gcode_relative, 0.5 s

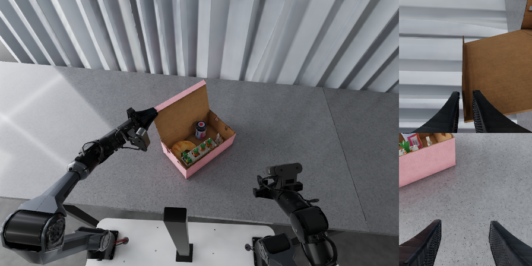R 182 -261 174, 74 15 -65, 19 -98 -1, 46. L 376 129 240, 74 -67 1, -2 -4 -100, 14. Camera -100 -31 834, 56 -1 -83, 3 -100 3

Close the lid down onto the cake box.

T1 G91 G1 X0.0 Y0.0 Z0.0 A0.0 B0.0 C0.0 S46.2
T2 G91 G1 X-16.2 Y16.0 Z0.9 A0.3 B0.0 C0.1 S14.4
